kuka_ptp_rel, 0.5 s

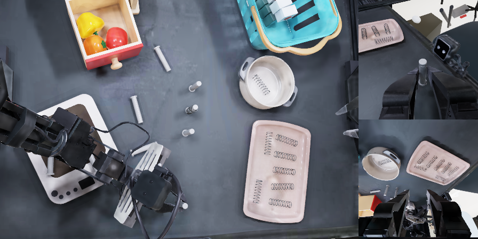R joints 15 -42 50 2 53 -2, -71 -239 175, -14 45 -88, -96 -29 0, 32. L joints -26 19 51 4 -52 -1, -216 57 68, -46 -83 -32, -87 49 0, 10. Camera -120 202 715, 10 -22 -97, -3 -97 22

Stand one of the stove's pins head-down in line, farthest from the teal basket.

R: GRIP(31.8)
L: PTP_REL {A1 -0.14, A2 4.51, A3 0.25, A4 -0.35, A5 -4.78, A6 0.38}
L: GRIP(0.0)
